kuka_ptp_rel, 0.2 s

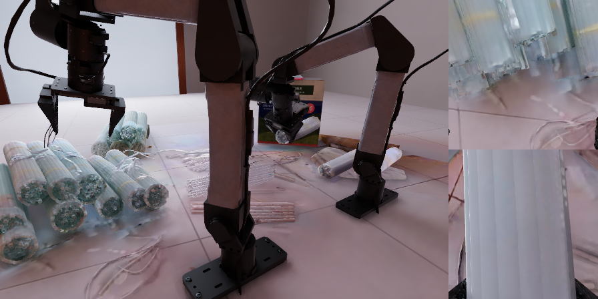R joints 27 87 66 -65 31 108, 276 -172 127, 27 -43 -86, -96 -20 -21, 54. L joints 35 90 98 -80 2 46, 271 408 241, 27 15 -95, -17 -96 -20, 93. Camera -311 456 383, 78 -52 -34, -55 -83 0

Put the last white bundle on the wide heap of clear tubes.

R: PTP_REL {A1 -3.41, A2 -1.63, A3 -2.73, A4 0.35, A5 0.35, A6 0.67}
R: GRIP(13.5)
L: GRIP(94.0)
